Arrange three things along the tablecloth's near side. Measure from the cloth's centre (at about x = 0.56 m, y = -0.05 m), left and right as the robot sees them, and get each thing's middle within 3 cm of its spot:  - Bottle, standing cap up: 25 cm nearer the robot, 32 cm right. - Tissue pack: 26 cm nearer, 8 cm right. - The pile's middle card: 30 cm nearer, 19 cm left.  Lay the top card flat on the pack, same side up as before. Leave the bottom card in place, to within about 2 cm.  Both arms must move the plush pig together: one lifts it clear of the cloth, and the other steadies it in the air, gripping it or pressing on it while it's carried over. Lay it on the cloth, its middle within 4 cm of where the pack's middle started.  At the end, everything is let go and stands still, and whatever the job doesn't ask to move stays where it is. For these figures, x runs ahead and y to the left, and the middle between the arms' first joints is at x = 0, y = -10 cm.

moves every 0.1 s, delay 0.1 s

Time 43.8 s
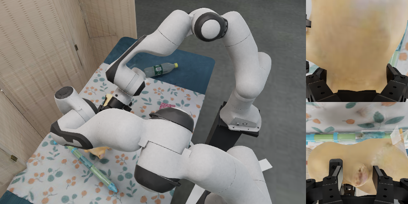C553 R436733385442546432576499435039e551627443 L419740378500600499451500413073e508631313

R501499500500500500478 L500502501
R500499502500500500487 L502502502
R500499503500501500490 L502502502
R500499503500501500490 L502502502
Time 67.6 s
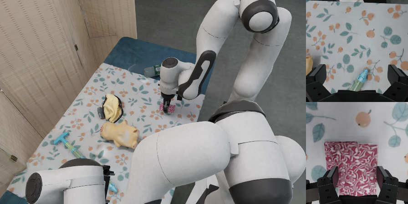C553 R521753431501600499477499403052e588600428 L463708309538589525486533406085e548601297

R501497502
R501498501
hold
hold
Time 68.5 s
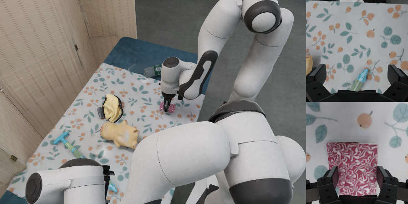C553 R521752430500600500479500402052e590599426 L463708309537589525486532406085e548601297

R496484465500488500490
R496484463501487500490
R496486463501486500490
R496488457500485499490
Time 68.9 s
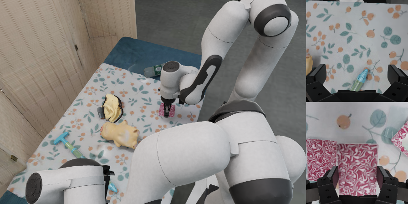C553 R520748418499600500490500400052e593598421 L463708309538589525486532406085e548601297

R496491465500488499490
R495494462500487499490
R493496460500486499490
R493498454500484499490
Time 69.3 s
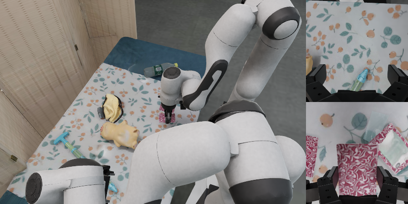C553 R519746407499600500503500400052e596598417 L463708309538589525486532406085e548601297

R493499462500487498490
R492501459499486498490
R491503456499487498490
R491504450499485498490
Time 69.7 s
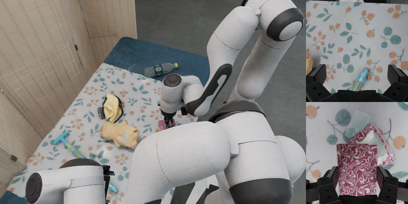C553 R518745396498600501517502402052e595598415 L463708309538589525486532406085e548601297

R492505457499489498490
R492505455498489497490
R491505454499488497490
R491504449499486497490
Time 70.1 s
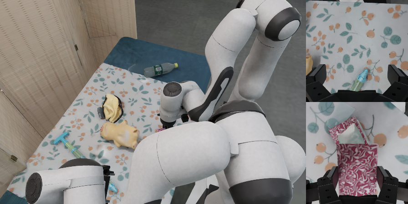C553 R517745385498600501531502405052e592599416 L463708309538589525486532406085e548601297

R492505456499489498490
R492505454498489498490
R491505453499489497490
R491505449499487497490
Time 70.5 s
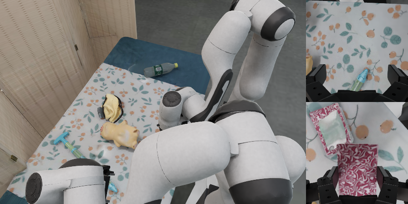C553 R516744373498600501543502410052e587600416 L463708309538589525486532406085e548601297

R491505457499490497490
R491506455499489498490
R491507454499488498490e468515494
R490507449500487498490e466517490
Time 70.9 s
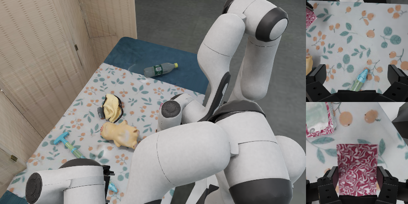C553 R515744360498600500554501416052e582603415 L463708309538589525486532406085e548601297

R491507458500490498490
R490509458500488498490
R488512458501487498490
R487515454501486498490
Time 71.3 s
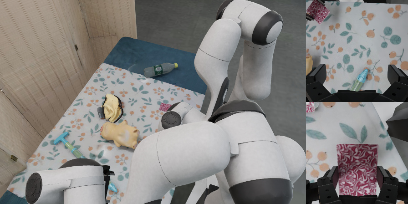C553 R515744348498600500564501423052e576605412 L463708309538589525486532406085e548601297

R488515461501489498490
R488520460500489498490
R487525460501488498490
R487528459501487498490e463531477
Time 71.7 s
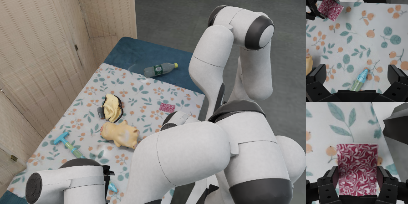C553 R514746337498600499573501432052e570610409 L463708309538589525486532406085e548601297

R488527463501489498490e468529477
R489530472501491498490
R489531481501494499490
R489531488501495499490
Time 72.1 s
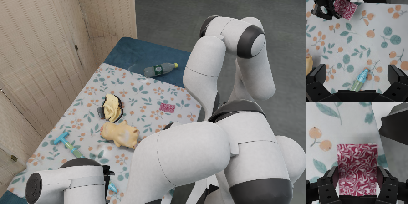C553 R514751327500600499579500438052e564615404 L463708309538589525486532406085e548601297

R489527492501497499490
R490525494
R490522495
R491521495e489514488
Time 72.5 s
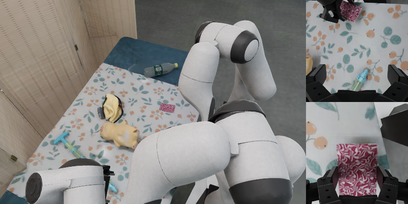C553 R513756327501600500580499439052e561618402 L463708309538589525486532406085e548601297

R491521495e491513487
R492521494
R493520493
R494518493
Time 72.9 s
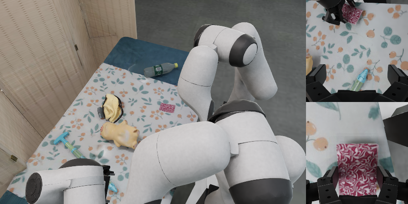C553 R513759327501600501580500440052e560619400 L463708309538589525486532406085e548601297

R493516494
R493513494
R492512494
R493511494
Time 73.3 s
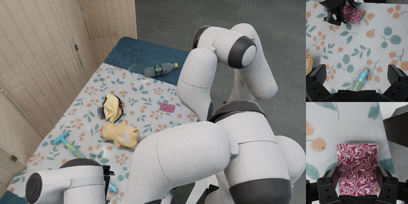C553 R513760327501600501580500440052e559620400 L463708309538589525486532406085e548601297

R493511494
R493511494
R493511494
R493511494
R494511495
R496508496
R497505498
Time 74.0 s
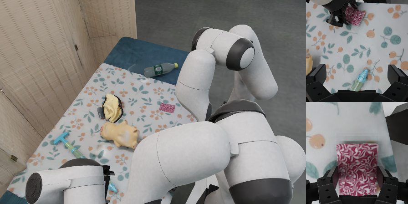C553 R511762326501600500580499440052e558622399 L463708309538589525486532406085e548601297

R498501499
R499498500
R499497500
R500497501
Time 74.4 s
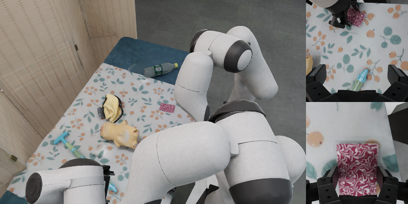C553 R511763325501600500580499440052e557623398 L463708309538589525486532406085e548601297

R500497501
R500497501
R500497501
R500498502
R501498502
R501498502
R501498502501499501533
R501498502501499501533
R501498502500500501532
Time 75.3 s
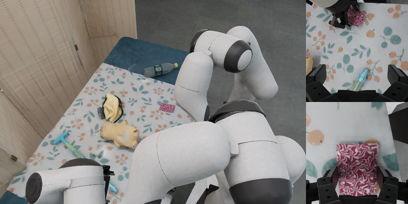C553 R511763325501600500580499441062e557623398 L463708309538589525486532406085e548601297

R501498502500500501522
R501498502500500500513
R501498502
R501498502
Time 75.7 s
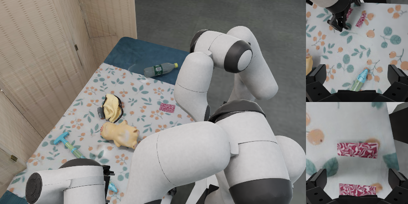C553 R511763325500600500580499441084e557623398 L463708309538589525486532406085e548601297

R501498502
R501498502
R501498502
R501498502
R501498502
R501498502
R502474504
R502450507
R504440527500502502500
R508438549500504503500
